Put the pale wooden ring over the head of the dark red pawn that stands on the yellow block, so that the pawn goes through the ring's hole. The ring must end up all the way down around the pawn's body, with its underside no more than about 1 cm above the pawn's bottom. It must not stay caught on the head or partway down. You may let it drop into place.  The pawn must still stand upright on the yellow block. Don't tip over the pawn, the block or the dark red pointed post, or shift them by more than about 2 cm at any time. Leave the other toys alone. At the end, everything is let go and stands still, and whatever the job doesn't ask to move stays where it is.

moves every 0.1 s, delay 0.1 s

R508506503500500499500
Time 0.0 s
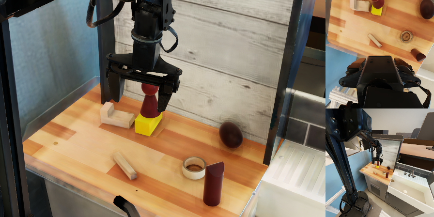C536 R494597380489599507403488520056

R516514505500500498500
R526529506498500496500
R537538509498500494500
R541547509496499494500
R541552508496499495500
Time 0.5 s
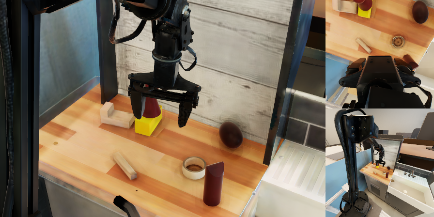C536 R505610383495600503402495519056

R532550505497500496500
R523546502498500497500
R511535497498499499500
R503526494
R502513495
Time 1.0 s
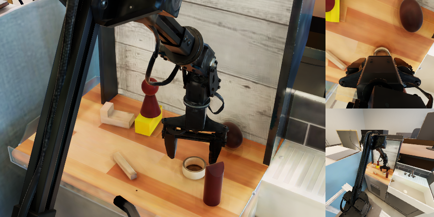C536 R514628385499600500402499518056

R502505498
R503502499
R503502499
R503501499
R503501499
R502502499
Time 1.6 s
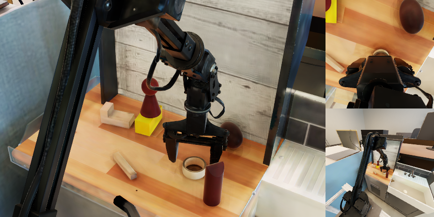C536 R515629385499600501402499518056

R501501499
hold
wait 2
R499504500
R497506500499499500500
R495508499
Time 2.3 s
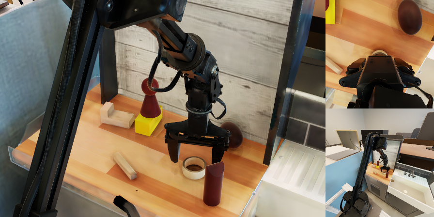C536 R515631385500600501402499518056

R495508500
R497507503500499499500
R499506505501499499500
R499504504
R498502503501500500472
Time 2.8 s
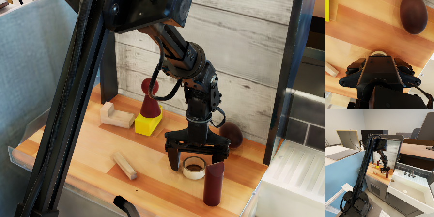C536 R515634384500600500401500517056

R498501502501500500472
R498500502500500500484
R498500502500501500491
R498500502500500501491
R498500500500500501491
R497500500
R498500500
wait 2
R498490502
R497481503
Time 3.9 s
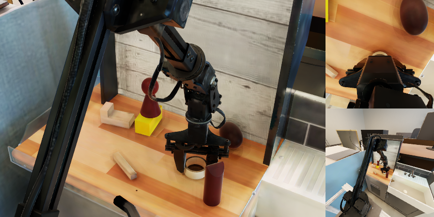C536 R515634385500600501401500517038

R491468511500497500490
R487455520501497500490
R481447532502495499490
R476444538502493499490
R472454542502492499490
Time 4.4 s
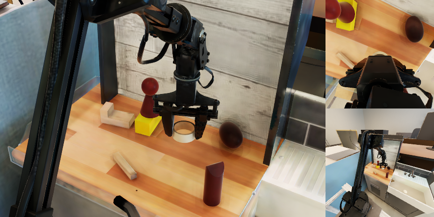C536 R508615395499600498401499510038

R470465543501492500490
R473482538500493500490
R475496533499494500490
R482506523499496500490
R488510515
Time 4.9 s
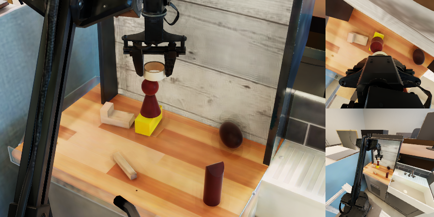C536 R496606414500600501400500498038

R495510505
R500511500
R501506499
R501502500
R502500501
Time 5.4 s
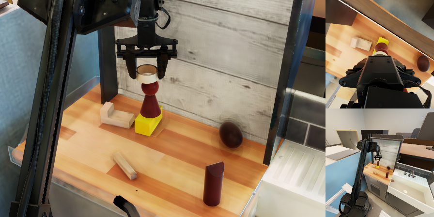C536 R495608415500600500400500498038

R502499501
R502499501
R502499501
R502499501
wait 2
R505502501
R509503503500501501490
R507511502
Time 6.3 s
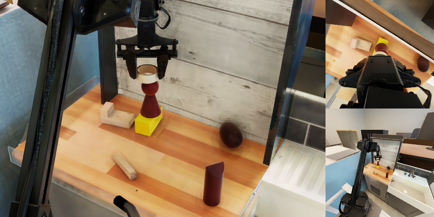C536 R495609415500600500400500498038

R504515500
R503513499
R502511499
R502510499
R502510499
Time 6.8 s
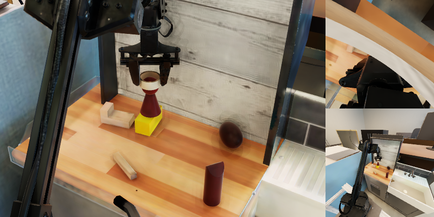C536 R496614416500600501400500499038

R502509498
R502508498
R502508499
R502510498
R502508498
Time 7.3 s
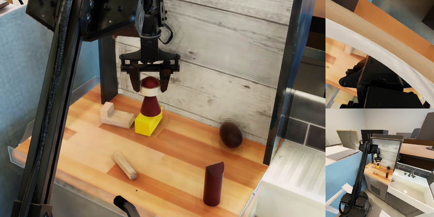C536 R496617416500600501400500499038

R502504498
R502501499
R502501499
R502501499
R502501499
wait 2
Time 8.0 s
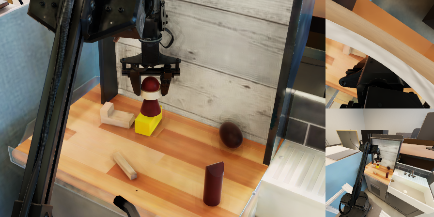C536 R497617416500600501400500499038

hold
hold
R500500500500500500519
R500500500500500500519
R500493502501500499513
R501486503
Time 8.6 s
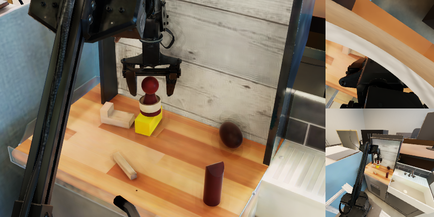C536 R497618416500600501400500499056

R500476502
R499470500
R499461500
R499457498
R497466492
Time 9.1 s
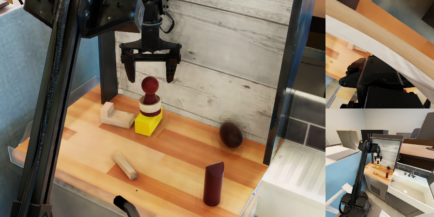C536 R497606415499600499400499499056

R497475487
R498484491
R499493497
R500497500
R500497500
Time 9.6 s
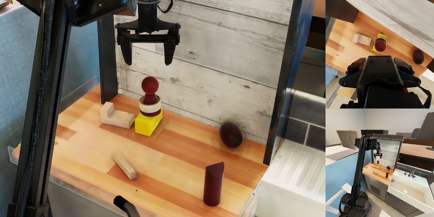C536 R496600412500600500400500499056

R499496501
R500496501
R499498501
hold
hold
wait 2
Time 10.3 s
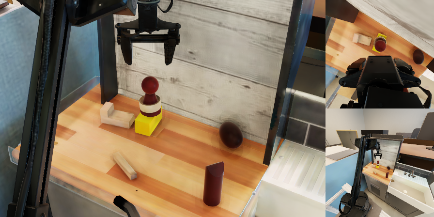C536 R496600412500600500400500499056

hold
hold
hold
hold
hold
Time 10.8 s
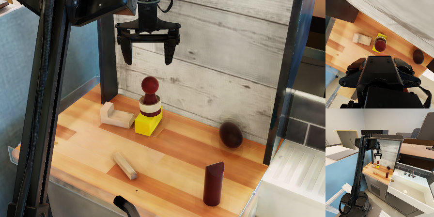C536 R496600412500600500400500499056

hold
hold
hold
hold
hold
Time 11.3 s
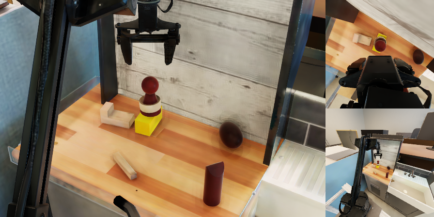C536 R496600412500600500400500499056

done
